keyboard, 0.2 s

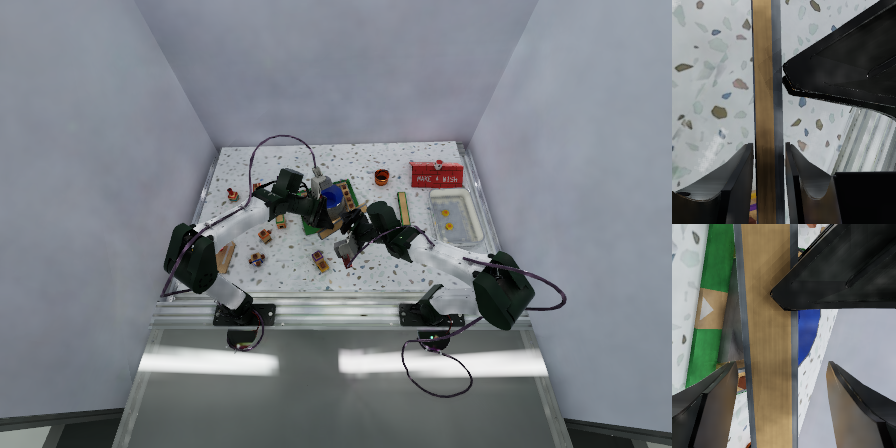R -11 773 463, -80 47 37, -32 -86 40, 51. L -59 776 466, 82 56 10, 44 -50 -75, 16. Camera 932, -4 86 51, 100 5 0

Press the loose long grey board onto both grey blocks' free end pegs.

R> d24 r3 s21 k4 q1 z4 L> x16
